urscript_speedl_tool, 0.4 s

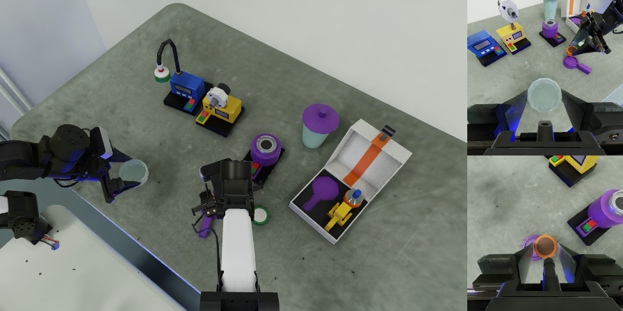R -25 770 330, -19 86 48, 93 1 36, 45. L -241 711 364, 64 72 28, 39 1 -92, 66. Camera 821, 0 87 50, 100 0 0

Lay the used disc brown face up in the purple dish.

speedl(in_tool([-0.029, -0.044, 0.007, 0.08, -0.01, -0.13]), a=5) # right
rq_move(157) # right
speedl(in_tool([0.000, 0.000, 0.000, 0.00, 0.00, 0.00]), a=5) # left
rq_move(94) # left
